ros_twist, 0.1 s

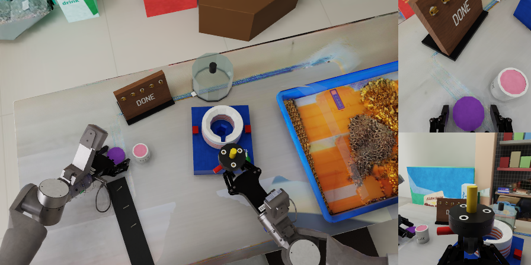R 374 -120 146, 95 30 1, 30 -95 0, 20. L 520 151 19, 46 -53 -71, -76 -66 0, 65. Camera 160 26 985, 34 -11 -93, -31 -95 0

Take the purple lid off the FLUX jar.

right_twist: {linear: {x: 0.000, y: 0.000, z: 0.000}, angular: {x: 0.00, y: 0.00, z: 0.00}}
right_gripper: {position: 0.000}
left_twist: {linear: {x: -0.070, y: 0.011, z: 0.103}, angular: {x: 0.29, y: 0.18, z: -0.16}}
left_gripper: {position: 0.025}
